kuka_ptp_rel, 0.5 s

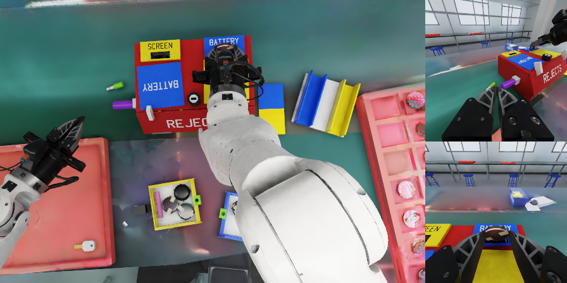R joints 22 -116 -79 -84 -166 -35 -15, 579 10 133, 85 4 -53, 5 -100 0, 39. L joints -33 9 73 -101 -67 -16 -14, 414 347 127, 80 -45 -41, -49 -87 0, 0. Camera 301 -1 868, 9 5 -99, 0 -100 -5

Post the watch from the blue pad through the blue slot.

R: PTP_REL {A1 -0.05, A2 0.00, A3 -0.03, A4 0.00, A5 -0.03, A6 -0.01, A7 0.09}
R: GRIP(25.7)
L: PTP_REL {A1 3.53, A2 -13.52, A3 -1.94, A4 -9.67, A5 -1.82, A6 13.30, A7 7.53}
